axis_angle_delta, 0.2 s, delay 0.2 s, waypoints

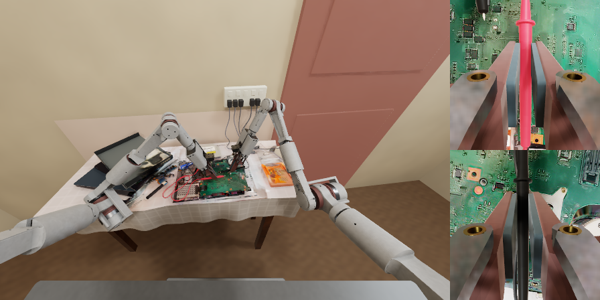R 615 -36 54, -12 37 -92, 96 28 -1, 7. L 562 52 57, 8 -39 -92, -99 -17 -1, 7. Base. Head 0 39. Camera 110 0 579, 77 0 -64, 0 -100 0

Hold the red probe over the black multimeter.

right position: 0.0 0.0 -0.4; rotation: -0.29 -0.92 0.26 0.7; gripper: 0.0
left position: -0.3 -0.3 -0.6; rotation: -0.25 -0.96 0.09 0.2; gripper: 0.0
base: 0.0 0.0 0.0
